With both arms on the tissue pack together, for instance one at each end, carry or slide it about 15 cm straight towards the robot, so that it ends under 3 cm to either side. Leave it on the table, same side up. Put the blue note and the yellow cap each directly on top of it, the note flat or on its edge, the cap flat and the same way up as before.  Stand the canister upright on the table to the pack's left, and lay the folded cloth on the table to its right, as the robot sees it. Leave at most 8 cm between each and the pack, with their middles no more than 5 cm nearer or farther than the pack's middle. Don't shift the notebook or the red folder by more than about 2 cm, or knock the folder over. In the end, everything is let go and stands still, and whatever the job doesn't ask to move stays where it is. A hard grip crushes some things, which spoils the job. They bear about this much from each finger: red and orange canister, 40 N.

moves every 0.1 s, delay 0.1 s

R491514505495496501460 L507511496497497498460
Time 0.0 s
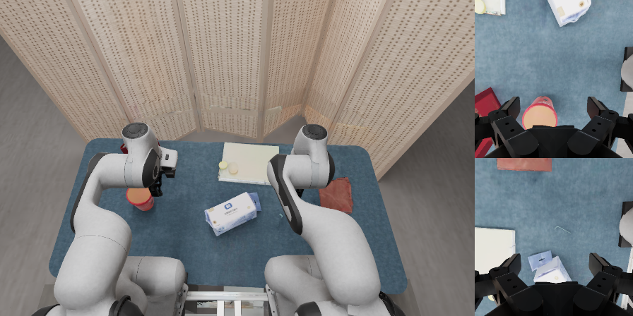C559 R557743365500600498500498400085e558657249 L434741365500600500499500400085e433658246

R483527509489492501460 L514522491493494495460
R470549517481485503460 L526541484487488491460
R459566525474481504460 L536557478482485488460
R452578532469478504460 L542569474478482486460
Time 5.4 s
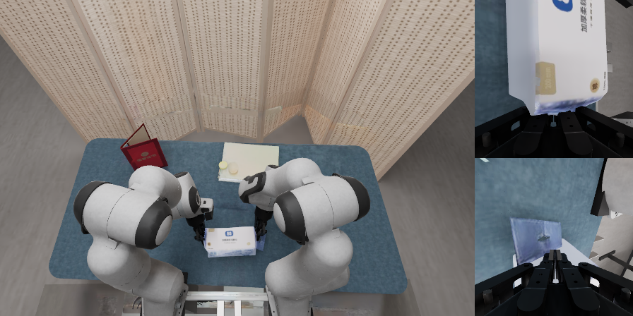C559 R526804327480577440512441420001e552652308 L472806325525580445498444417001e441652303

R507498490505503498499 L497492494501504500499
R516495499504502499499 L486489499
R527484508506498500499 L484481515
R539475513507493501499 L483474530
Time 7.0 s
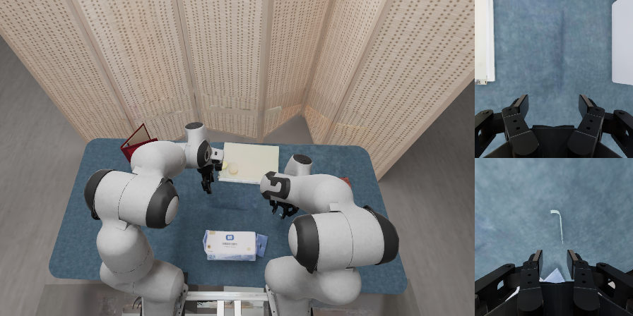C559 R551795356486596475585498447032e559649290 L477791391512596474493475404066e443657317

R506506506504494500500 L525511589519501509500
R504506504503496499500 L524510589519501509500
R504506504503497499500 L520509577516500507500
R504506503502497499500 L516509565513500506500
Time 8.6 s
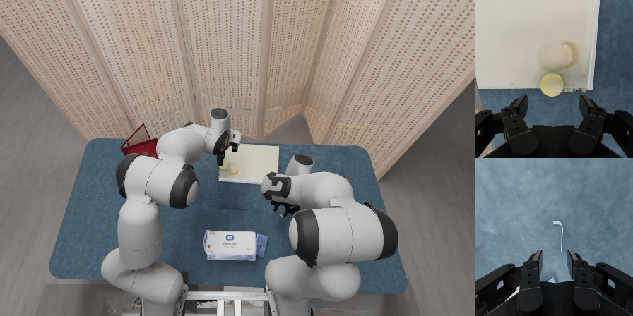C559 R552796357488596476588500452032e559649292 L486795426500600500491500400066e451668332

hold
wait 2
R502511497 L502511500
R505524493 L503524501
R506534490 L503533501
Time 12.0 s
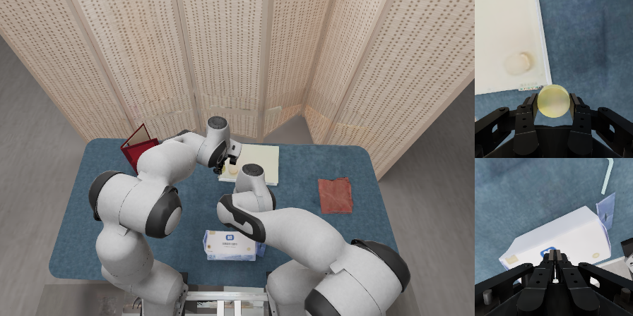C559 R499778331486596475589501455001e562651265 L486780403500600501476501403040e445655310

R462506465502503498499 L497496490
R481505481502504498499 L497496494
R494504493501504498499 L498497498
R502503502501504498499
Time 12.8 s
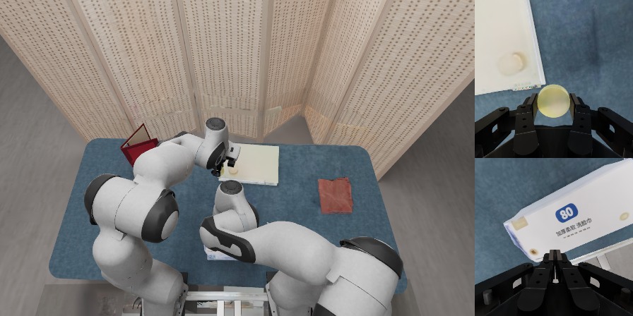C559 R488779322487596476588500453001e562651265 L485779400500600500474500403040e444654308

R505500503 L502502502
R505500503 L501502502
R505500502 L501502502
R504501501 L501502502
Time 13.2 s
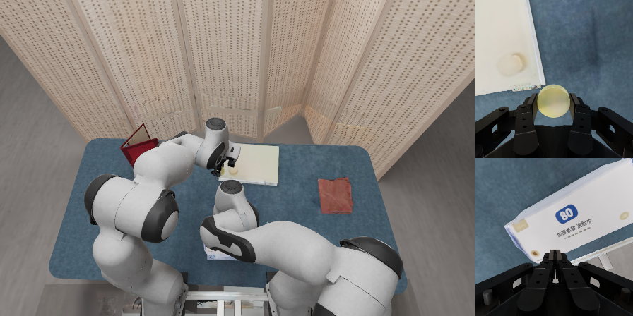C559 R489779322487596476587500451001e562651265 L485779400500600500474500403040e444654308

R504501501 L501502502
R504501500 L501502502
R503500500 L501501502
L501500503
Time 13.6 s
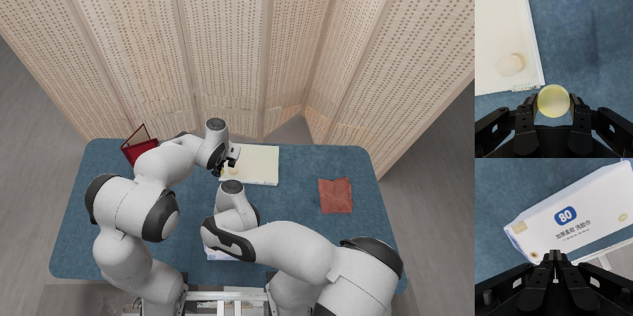C559 R489780322488596476588499452001e562651265 L485779400500600499474499403040e444654308

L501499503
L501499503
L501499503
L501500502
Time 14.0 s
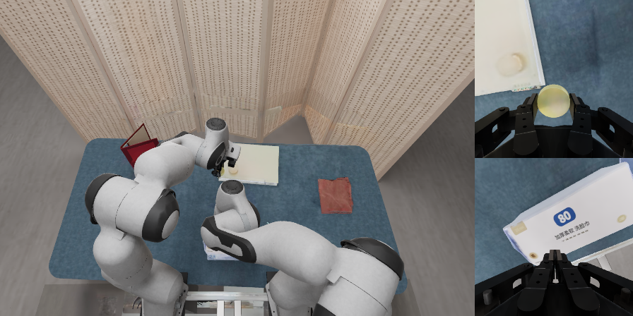C559 R490779323488597477588500452001e563651264 L486779400500600500474500403040e444654309

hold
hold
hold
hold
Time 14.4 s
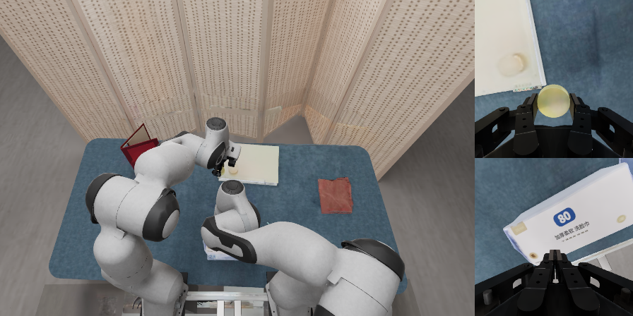C559 R490779323487597477588500452001e563651264 L486779401500600500474500403040e444654309

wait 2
R511501508499501500531
R522501517498502501531
R540503530497503502528
R553505539496503503519
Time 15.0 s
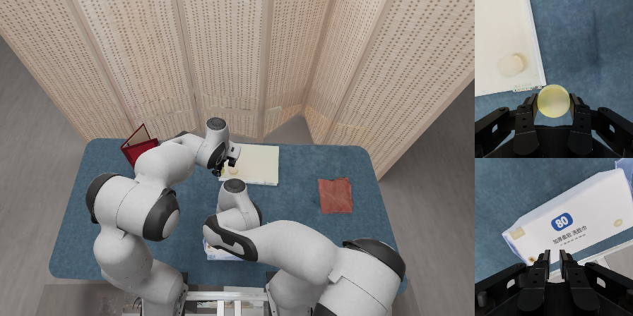C559 R494780326487597477586500450022e563651265 L486779401500600500474500403040e444654309

R563510542495503504510
R567513540494502504500
R567520535493502504500
R567525532493501503500
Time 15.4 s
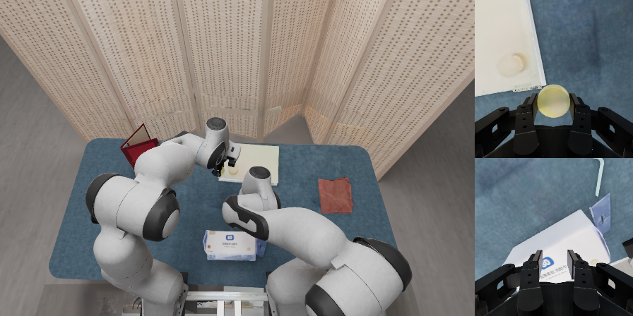C559 R514783340483596476583501445032e562650269 L486779401500600500474500403040e444654309

R564531527493501503500
R561535526493501503500
R550534524495500503500
R542531522496500502500
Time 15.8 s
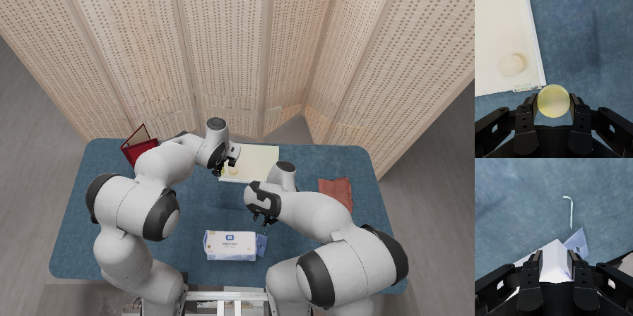C559 R533791345479594472581501442032e560649278 L486779401500600500474500403040e444654309

R525522517497499501500
R513514513498498501500
R504508510
R501504509
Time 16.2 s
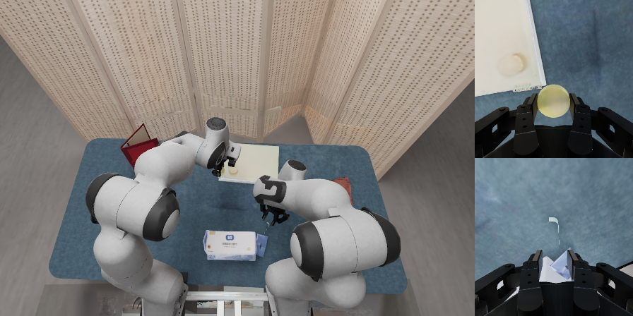C559 R539796348479593470581499441032e559649287 L486779401500600500474500403040e444654309

R501503508
R501502507
R501503506
R501503504
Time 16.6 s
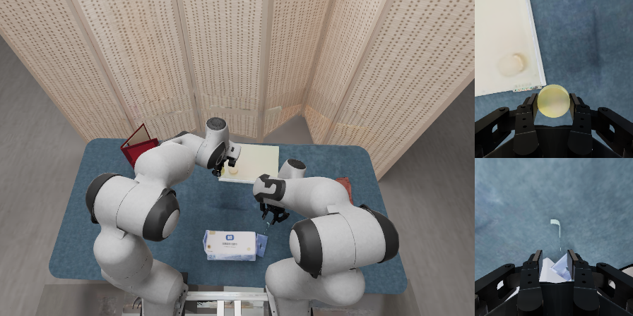C559 R539796349479593470582500443032e559649289 L486779401500600500474500403040e444654309

R501502502
hold
hold
hold
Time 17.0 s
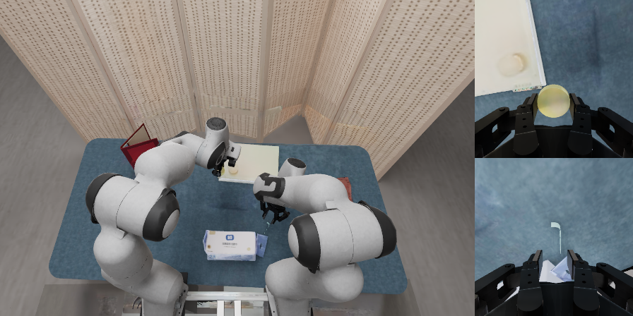C559 R539797350479593469582500443032e558649291 L486779401500600500475500403040e444654309

hold
hold
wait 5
R500511494500499500495
R500524489500499500495
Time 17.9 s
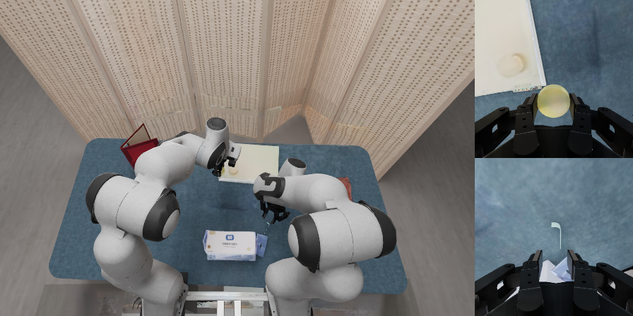C559 R539796350478593469582500443030e558649292 L486779400500600500474500403040e444654309

R501534485
R501542482499497499500
R500540484498497499500
R499535488498497498500
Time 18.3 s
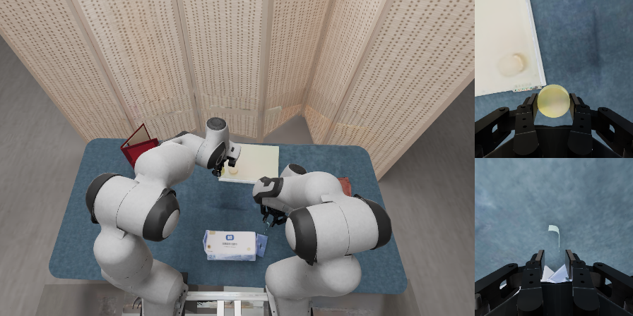C559 R539805346477593470582502443027e557650298 L486779401500600500475500403040e444654309

R499530491498498498500
R498527494
R498520496
R498514498
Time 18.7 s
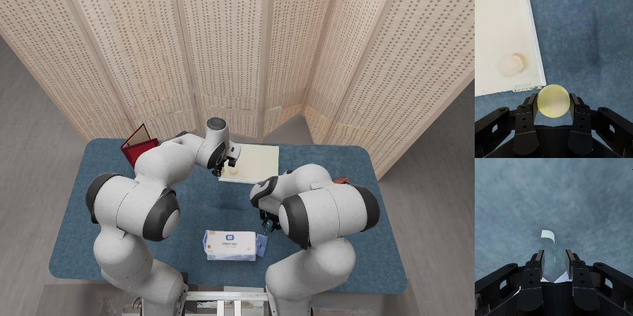C559 R539811344478593469583501444027e554651306 L486779401500600500475500403040e444654309

R498509500499499499473
R498505502500499500473
R497504502500499500476
R498504502500499500485
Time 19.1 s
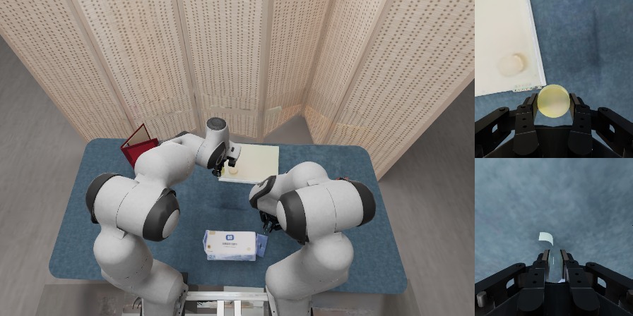C559 R539812344478593469583501444005e553652308 L486779401500600500475500403040e444654309

R499504500499499499495
R500503500
R504500506
R509497512
R510483514
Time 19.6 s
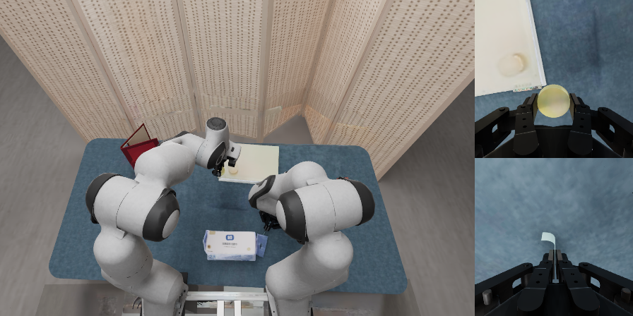C559 R539812345479593469583501445002e554652308 L486779401500600500475500403040e444654309

R511469512
R506454506
R501441501
R485433496
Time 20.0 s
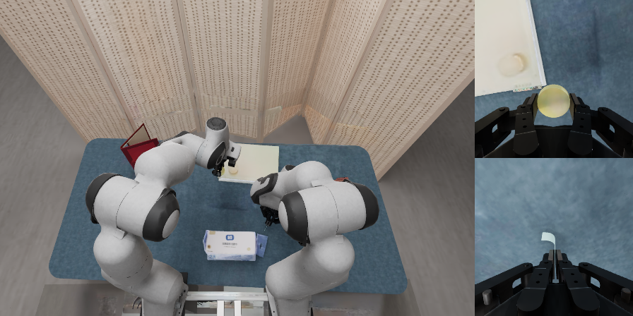C559 R540806350480593468584500446002e555651302 L486779401500600500475500403040e444654309

R473429491
R460432484
R451436479
R444448471
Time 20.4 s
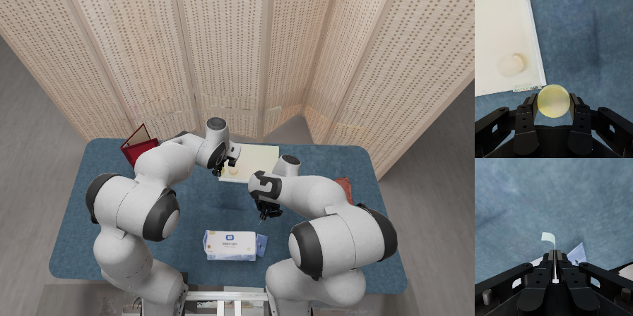C559 R529788349478592468584501446002e559649285 L486779401500600500475500403040e444654309

R441458464
R440473456
R443485450
R446495446499503499498
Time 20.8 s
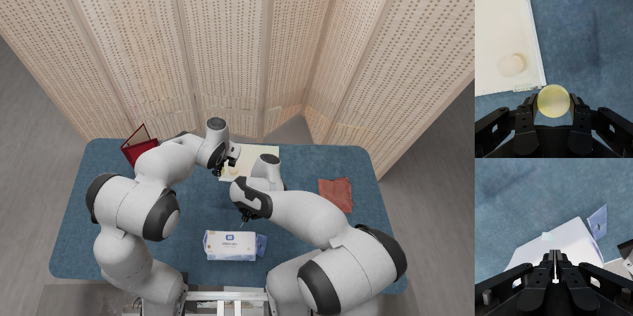C559 R507779340478593469585502447002e561649273 L486779401500600500475500403040e444654309

R449501445499503498498
R459504454501503498498
R468504463501503498498
R485503478501503498498
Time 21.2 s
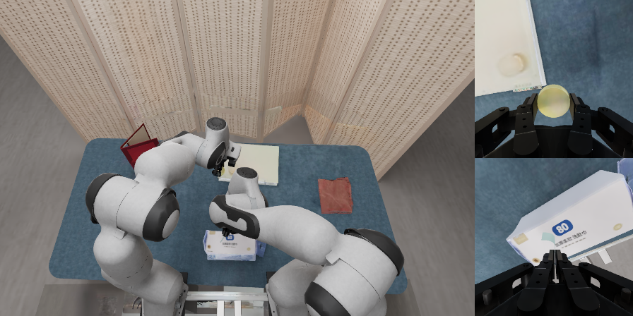C559 R490779325479592467585501447002e561650270 L486779401500600500474500403040e444654309

R497502490501504498498
R505502498501504498498
R508501500501504499498
R508502500501503499498
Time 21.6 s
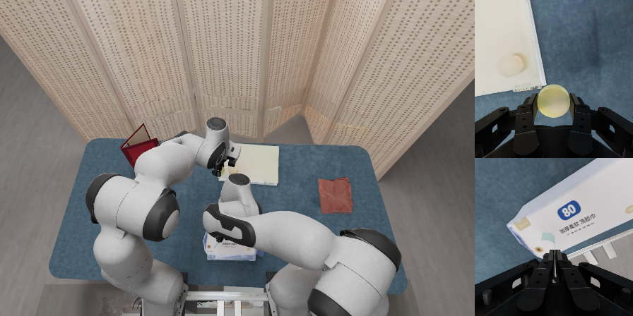C559 R487779323479592468585501447002e562650270 L486779401500600500474500403040e444654309

R509502500501503498498
R508501500501503499498
R506499500
R505498500
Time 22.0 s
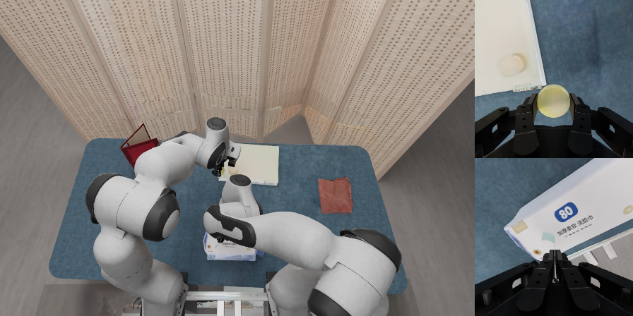C559 R489780323479592468583500445002e562650269 L486779401500600500474500403040e444654309

R503497501
R502498501
hold
hold
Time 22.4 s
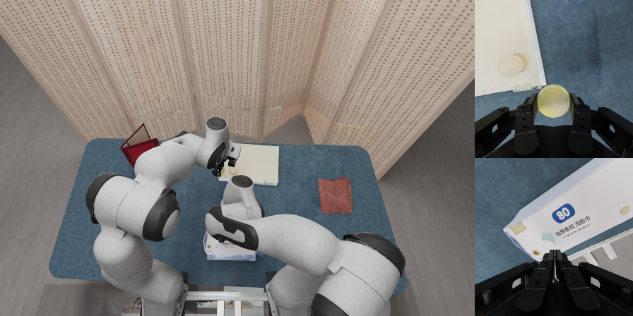C559 R490779323478593470583501444002e563650267 L486779401500600500474500403040e444654309

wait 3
R500510500
R500520500
R499525500
R498527499
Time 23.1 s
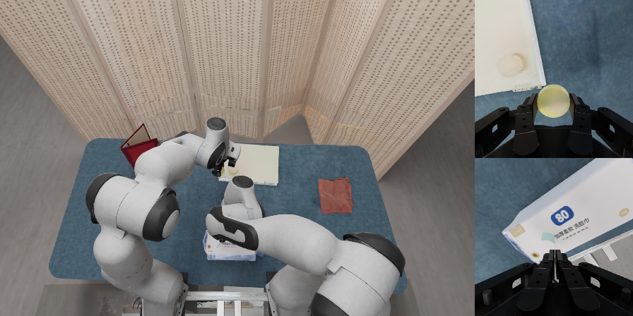C559 R491782323479593470582500443002e562650269 L486779400500600500474500403040e444654309

R496526498
R494523498
R494517498
R493511498
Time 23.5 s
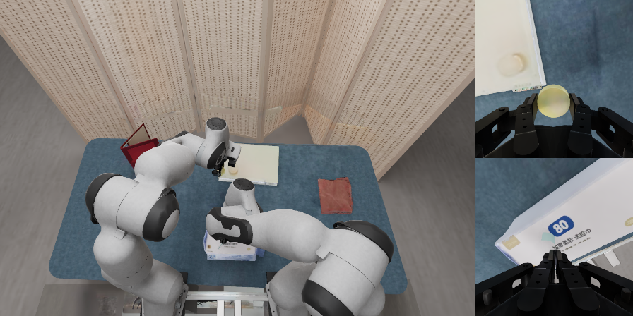C559 R491788323479593469582500443002e558649274 L486779400500600500474500403040e444654309

R493506498500498501522
R492503499500498501522
R492502499500498501520
R492502499500498501511
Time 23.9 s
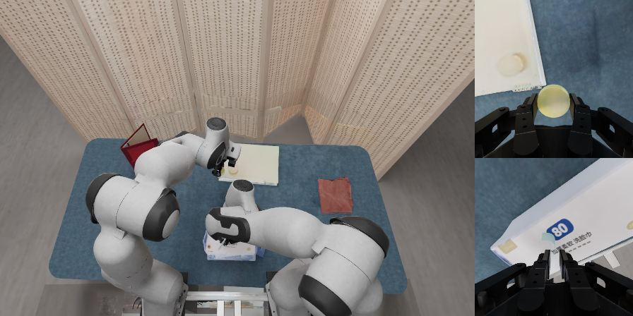C559 R492789323480593469582499443022e557649276 L486779400500600500474500403040e444654309

R495486503
R500470507
R523467522499495499526
R547467535499493497526
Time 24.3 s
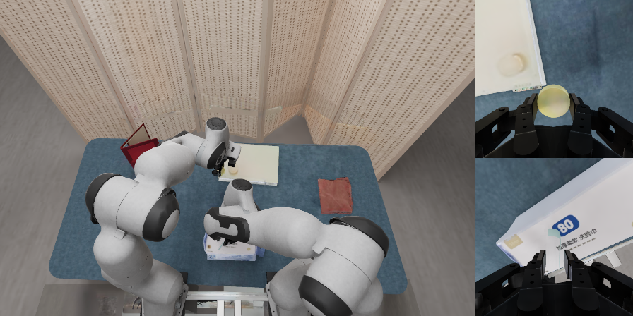C559 R490785324479593469584500446027e558649275 L486779400500600500474500403040e444654309

R568476547499491495523
R578485551498490495514
R582492551497489494505
R581496550496488494500
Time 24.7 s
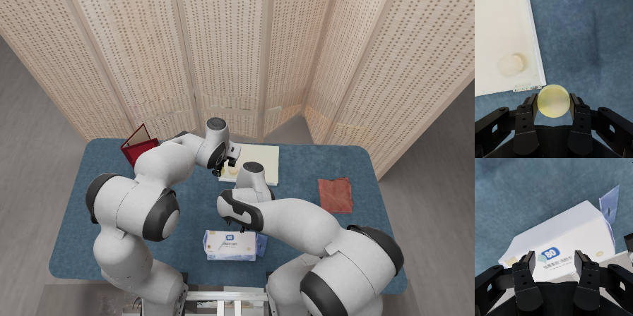C559 R509780340486594469588498453050e560649274 L486779400500600500474500403040e444654309

R580498551495487493500
R579500552495487493500
R579501552495487492500
R580502552494487492500
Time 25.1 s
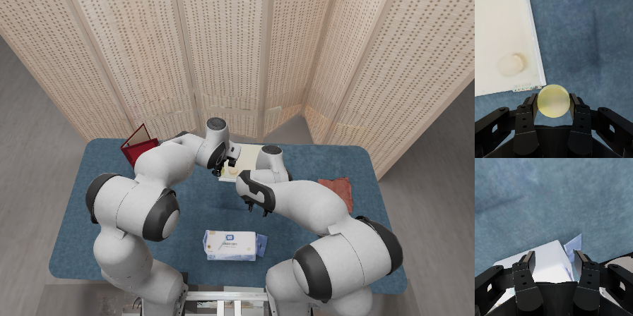C559 R531780355494595468593494465050e559649283 L486779400500600500474500403040e444654309

R581505551494487492500 L505500485500503500490
R582507551494487492500 L509500470500506500490
R583510550494487492500 L517500446501510500490
R584513549494487492500 L524500428501514499490
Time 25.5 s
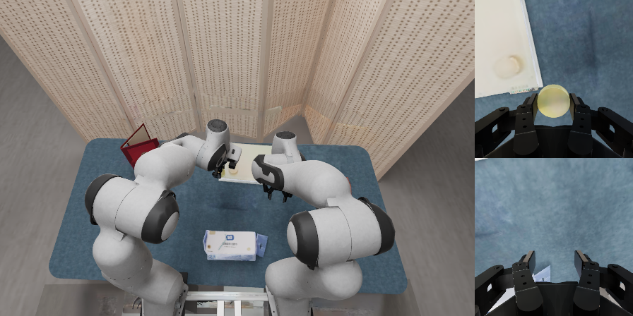C559 R553783371504594467597488477050e558650297 L487780395500600499471499404040e444653305

R585516548494488492500 L527499416501516499490
R585519547495488492500 L527498410501517499490
R586523547495488492500 L525497409501517498490
R586526547496487492500 L524497410501517498490
